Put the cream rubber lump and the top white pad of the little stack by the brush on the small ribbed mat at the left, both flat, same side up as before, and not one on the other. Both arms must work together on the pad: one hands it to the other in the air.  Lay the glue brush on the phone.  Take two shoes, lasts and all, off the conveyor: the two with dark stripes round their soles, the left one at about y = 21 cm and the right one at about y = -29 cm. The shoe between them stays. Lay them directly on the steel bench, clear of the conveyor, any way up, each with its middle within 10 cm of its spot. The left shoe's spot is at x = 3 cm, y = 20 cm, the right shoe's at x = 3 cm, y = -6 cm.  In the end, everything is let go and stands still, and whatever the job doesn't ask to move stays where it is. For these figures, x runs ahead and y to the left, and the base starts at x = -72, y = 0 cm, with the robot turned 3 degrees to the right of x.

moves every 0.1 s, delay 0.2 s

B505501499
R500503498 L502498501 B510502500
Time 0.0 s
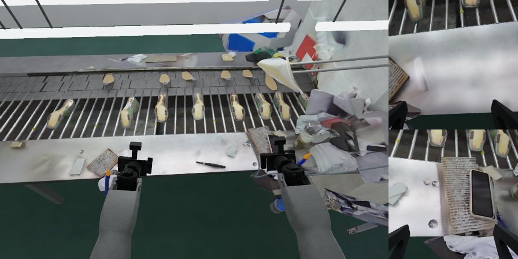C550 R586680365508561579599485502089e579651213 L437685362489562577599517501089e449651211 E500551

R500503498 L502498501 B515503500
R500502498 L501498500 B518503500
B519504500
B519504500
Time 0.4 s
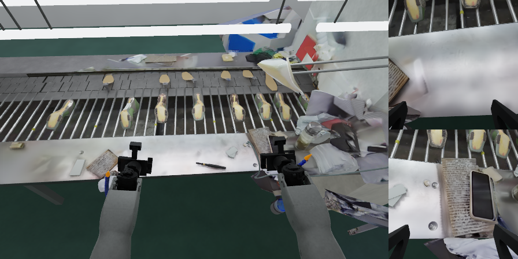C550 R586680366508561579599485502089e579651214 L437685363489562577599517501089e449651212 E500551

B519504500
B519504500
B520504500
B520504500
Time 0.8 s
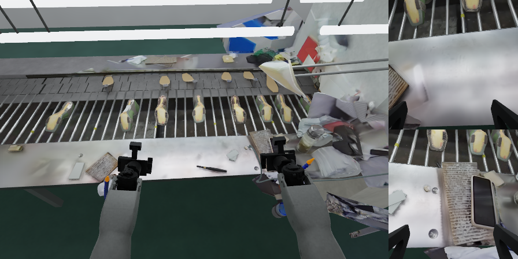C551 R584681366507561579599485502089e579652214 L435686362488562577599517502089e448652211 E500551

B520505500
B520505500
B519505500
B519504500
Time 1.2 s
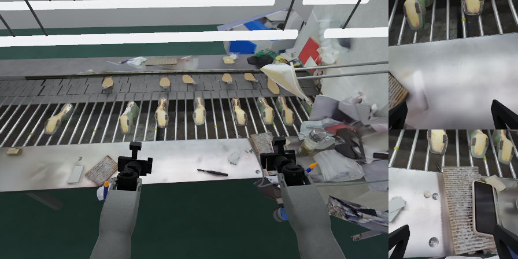C552 R586683363508561579599485502089e580654212 L437689359488562577599517501089e450654209 E500551

B519504500
B519504500
B519504500
B520504500
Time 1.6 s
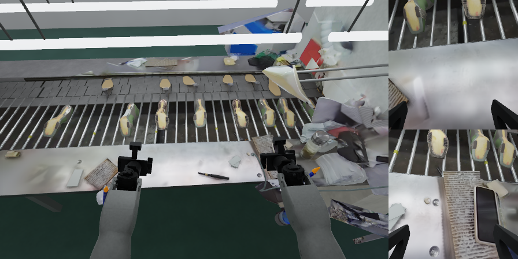C550 R586681367507561579599485503089e581652216 L437686363488562577599517502089e450652212 E500551

B520504500
B520504500
B520504500
B519504500
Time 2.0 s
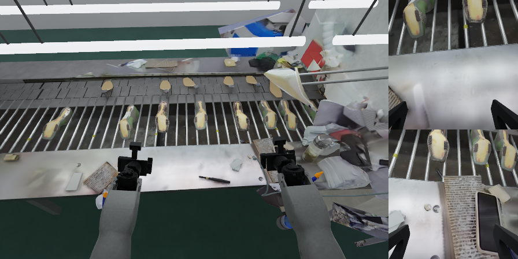C551 R589683363508561579599485502089e582654211 L440688359489562577599517501089e451654209 E500551

B519505500
B519505500
B519505500
B519504500
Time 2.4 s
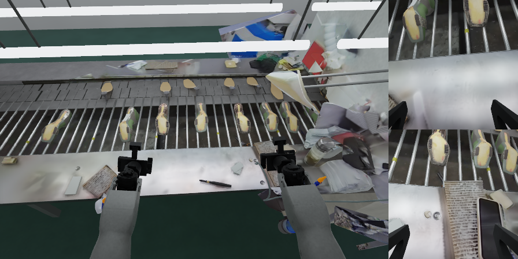C551 R588685368507561579599485503089e584656216 L439691362487562577598517502089e453656212 E500551

B520504500
B520504500
B520504500
B520504500
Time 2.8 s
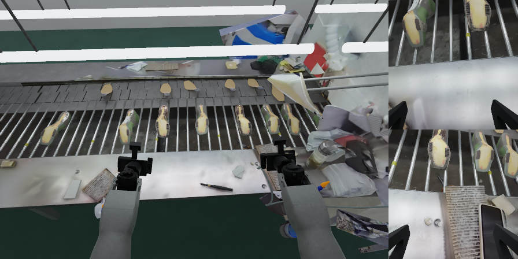C550 R590679368507561579599485503089e585650216 L441685363488562577599517502089e454650213 E500551

B519504500
B519504500
B519505500
B519505500
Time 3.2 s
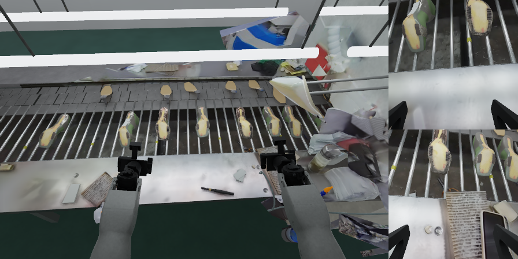C551 R585680370507561579599485503089e580651218 L436686365488562577599517502089e449651215 E500551

B519505500
B520504500
B520504500
B520504500
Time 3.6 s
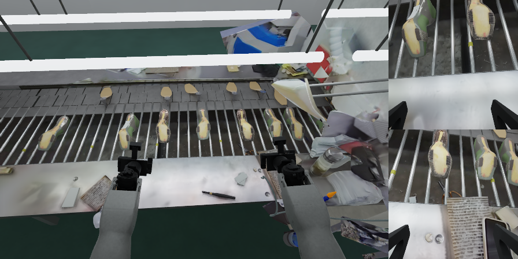C551 R583684364508561579599485502089e577654212 L434689360488562577599517501089e447654210 E500551

B520504500
B519504500
B519504500
B519504500
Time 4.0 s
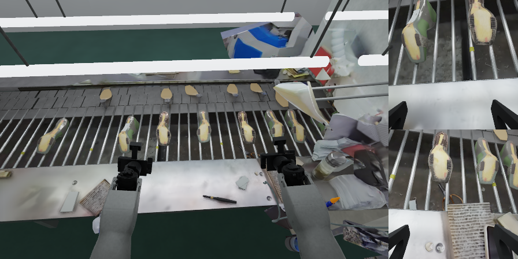C552 R587682362507561579599485503089e583653210 L438688356487562577598517503089e452653206 E500551

B519504500
B519504500
B520505500
B520505500
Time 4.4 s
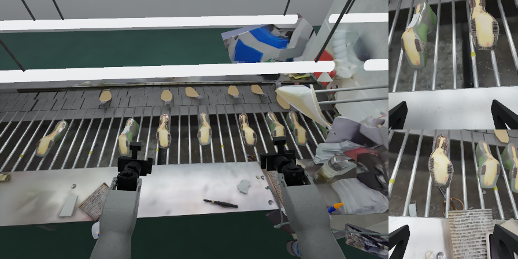C551 R584686361506561579599485504089e581657209 L435691355487562577598517503089e450657205 E500551

B520505500
B520504500
B519504500
B519504500
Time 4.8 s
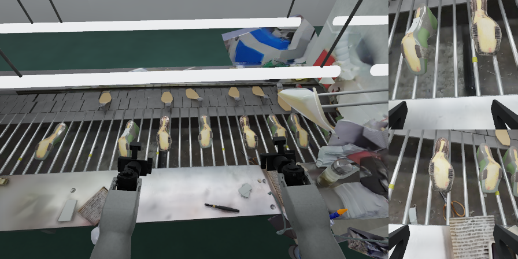C551 R587682368508561579599485502089e581653216 L438687364488562577599517501089e450653214 E500551

B519504500
B519504500
B520504500
B520504500
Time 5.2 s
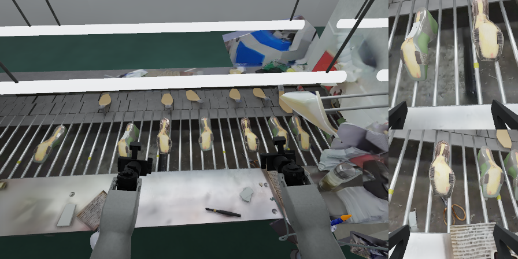C552 R589686363506561579599485504089e586656212 L439691356487562577598517503089e455656206 E500551

B520504500
B519505500
B519505500
B519505500
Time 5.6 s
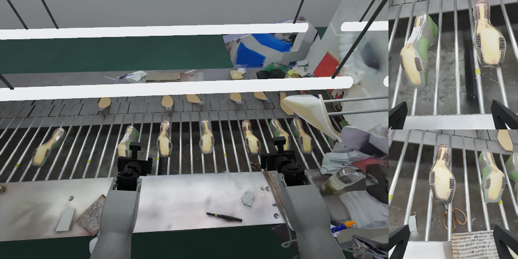C551 R582678367508561579599485502089e576649216 L433683364488562577599517501089e445649213 E500551

B519504500
B520504500
B520504500
B520504500
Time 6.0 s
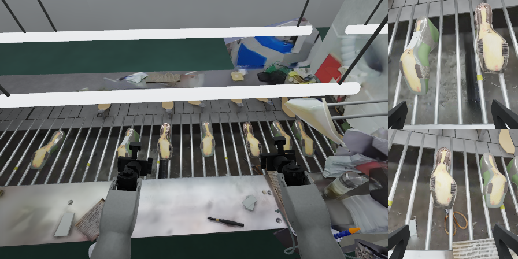C551 R589679361508561579599485502089e583650210 L440684357488562577599517501089e452650207 E500551

B520504500
B519504500
B519504500
B519504500
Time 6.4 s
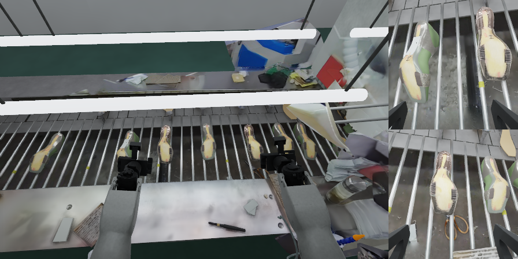C551 R588683363507561579599485503089e584654212 L439688358487562577598517502089e453654208 E500551

B519505500
B520505500
B520505500
B520504500
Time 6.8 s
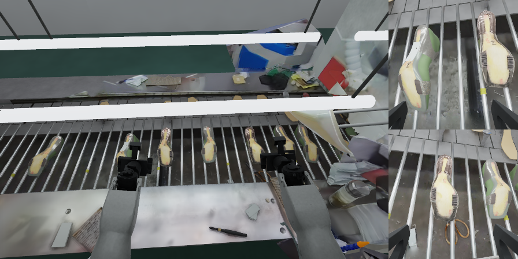C552 R588685365507561579599485503089e583656213 L439690360488562577598517502089e453656209 E500551

B520504500
B519504500
B519504500
B519504500
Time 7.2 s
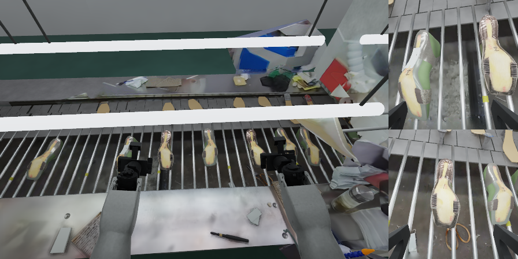C550 R586680366508561579599485502089e579651215 L437685363488562577599517501089e449651212 E500551

B519504500
B520504500
B520504500
B520505500
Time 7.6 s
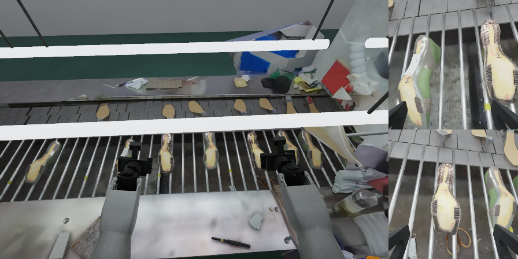C551 R587682366508561579599485502089e580653214 L437687362488562577599517501089e450653211 E500551

B515504500
B509503500
B505502500
hold
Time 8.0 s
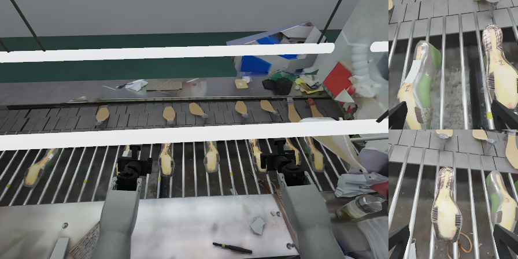C551 R587683364507561579599485502089e582653212 L438688359488562577599517502089e451653208 E500551

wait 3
R497502494499497500500 L503500496500503500500
R493504488498495499500 L507500491499505499500
R485511470496488498493 L516501478498512499491
R480516457494482498493 L520500468497517499491
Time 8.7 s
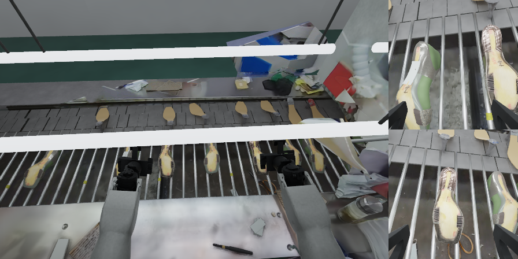C551 R585682363505561579599485505089e583652211 L438687358489563577599516500089e449652207 E500551

R476523443492477496490 L525501455495523499486
R477525437491476495494 L526502448495526499491
R474524434491474495491 L530501444495528499486
R473523435492473496494 L532501442495529499491
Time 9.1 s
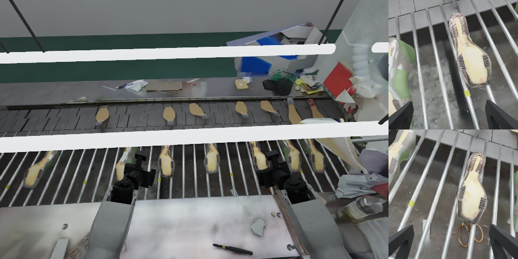C551 R575689346487568572594485531078e596649200 L449687346511566574596512474073e437649197 E500551

R474523436492473496491 L533501441494529498487
R474523435491473496494 L533500442495530498492
R473522436491474496490 L527500450496526499489
R474521438492474496494 L522500459496521499494
